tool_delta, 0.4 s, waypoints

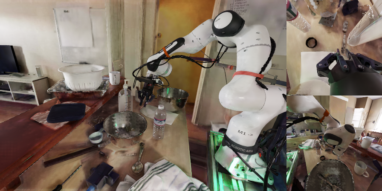R 15 424 868, -27 89 -37, -83 -2 56, 32. Camera 505, 2 38 93, 100 -4 0

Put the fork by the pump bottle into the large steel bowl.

R491511523498500505501
